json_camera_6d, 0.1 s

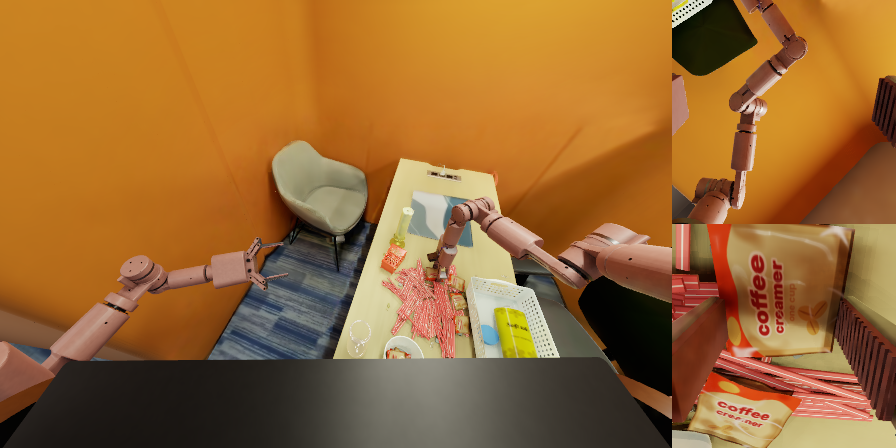R 408 198 868, 12 69 71, 12 -72 68, 52. L -142 98 609, 97 -17 15, -19 -97 14, 81. Base. Camera 795, 0 -69 -73
{"right": {"position": [0.408, 0.198, 0.868], "rotation": [-0.985, -0.004, 0.175, 0.124, -0.721, 0.682], "gripper": 0.052}, "left": {"position": [-0.142, 0.098, 0.609], "rotation": [-0.124, 0.162, 0.979, -0.187, -0.973, 0.138], "gripper": 0.081}, "base": [0.000, 0.000, 0.000]}

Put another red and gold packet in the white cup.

{"right": {"position": [0.409, 0.192, 0.861], "rotation": [-0.984, -0.005, 0.175, 0.126, -0.720, 0.683], "gripper": 0.047}, "left": {"position": [-0.142, 0.098, 0.609], "rotation": [-0.125, 0.163, 0.979, -0.189, -0.972, 0.138], "gripper": 0.081}, "base": [0.000, 0.000, -0.001]}
